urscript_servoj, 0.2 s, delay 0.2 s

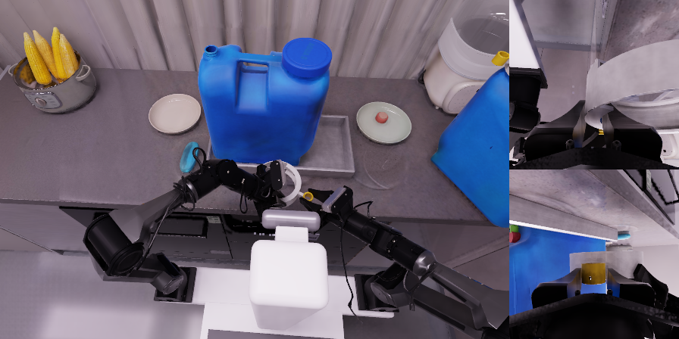R joints 39 52 -17 -42 -16 39, 202 -83 134, 62 72 -31, -75 66 1, 31. L joints -42 81 -59 -39 49 63, 188 -6 134, 5 -67 -74, 100 8 0, 16. Camera -155 43 857, 52 3 -85, 4 -100 -1
servoj([0.6877, 0.9041, -0.2951, -0.7342, -0.2857, 0.6797]) # right
rq_move(162) # right
servoj([-0.7246, 1.4186, -1.0375, -0.6773, 0.8517, 1.0966]) # left
rq_move(208) # left

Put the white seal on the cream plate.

servoj([0.6843, 0.9047, -0.2960, -0.7388, -0.2886, 0.6816]) # right
rq_move(96) # right
servoj([-0.7233, 1.4188, -1.0397, -0.6802, 0.8470, 1.1018]) # left
rq_move(254) # left
